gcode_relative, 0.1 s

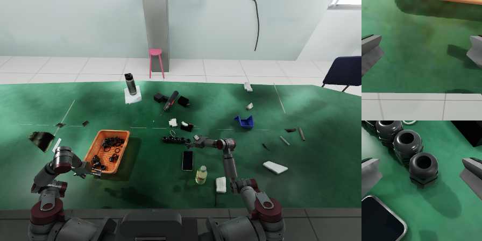R 626 -163 65, 53 47 -70, 67 -74 1, 81. L 320 467 110, 2 0 -100, 0 -100 0, 83. Camera -80 -62 1164, 64 -3 -77, -1 -100 2

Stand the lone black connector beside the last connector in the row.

T1 G91 G1 X-2.3 Y-1.1 Z5.1 A0.0 B0.0 C0.0 S82.2
